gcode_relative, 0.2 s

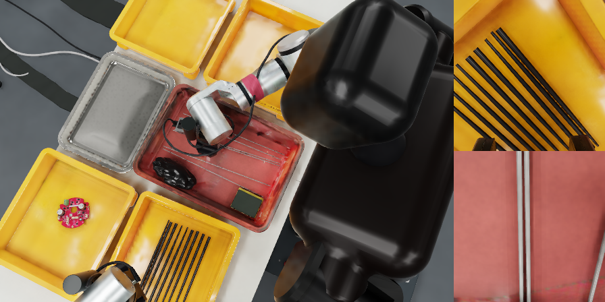R 325 -31 15, 0 0 -100, 10 -99 0, 7. L 326 412 154, 0 0 -100, 83 -56 0, 44. Camera 166 204 1104, 9 -20 -97, -91 -42 0

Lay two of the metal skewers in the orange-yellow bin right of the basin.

T1 G91 G1 X0.0 Y0.0 Z0.0 A0.0 B0.0 C0.0 S0.0
T2 G91 G1 X0.0 Y0.0 Z0.0 A0.0 B0.0 C0.0 S44.6
